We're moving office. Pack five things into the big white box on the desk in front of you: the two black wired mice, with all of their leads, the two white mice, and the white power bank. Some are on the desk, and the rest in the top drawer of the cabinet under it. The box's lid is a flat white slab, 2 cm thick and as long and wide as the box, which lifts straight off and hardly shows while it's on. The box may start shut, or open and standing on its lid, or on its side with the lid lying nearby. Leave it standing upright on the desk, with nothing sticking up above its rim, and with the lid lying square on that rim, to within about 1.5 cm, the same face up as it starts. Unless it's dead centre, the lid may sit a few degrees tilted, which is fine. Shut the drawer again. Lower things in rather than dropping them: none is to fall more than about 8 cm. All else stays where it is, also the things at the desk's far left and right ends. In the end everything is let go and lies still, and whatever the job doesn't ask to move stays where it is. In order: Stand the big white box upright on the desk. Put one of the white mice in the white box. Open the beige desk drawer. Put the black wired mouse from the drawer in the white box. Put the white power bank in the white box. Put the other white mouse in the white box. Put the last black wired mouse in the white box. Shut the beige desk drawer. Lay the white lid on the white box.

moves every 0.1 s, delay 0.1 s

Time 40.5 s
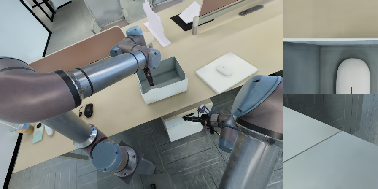C555 R519724335426557536435426482026 L472658373506597475477525594070

L500476500
L500476500
L500477500500500500512
L500478500500500500512
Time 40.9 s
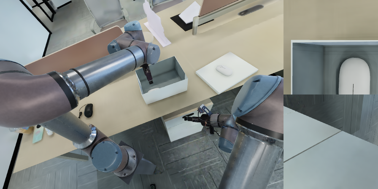C555 R519724335426557536435426482026 L472652373506597475477525594070

L499478500500500500512
L499479500500500500512
L499484500
L500489500
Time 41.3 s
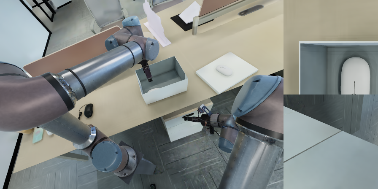C555 R519724335426557536435426482026 L472647373506597475477525594082

L500494500
L500497500
hold
hold
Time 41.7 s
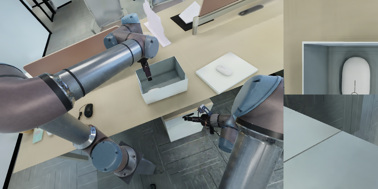C555 R519724335426557536435426482026 L472645373506597475477525594082

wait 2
R501500497
R502500493
R503500487
R505500482
R506500479
